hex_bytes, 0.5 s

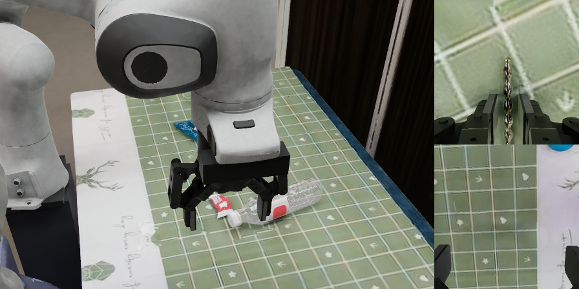R 13 468 485, -1 100 1, -98 -1 -20, 85. L -183 756 1341, 0 100 -1, -17 -1 -99, 17. Camera 775, 0 59 81, 100 0 0

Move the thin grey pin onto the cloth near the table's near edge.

8008008008008008000047FE8087B78137F780BFF4
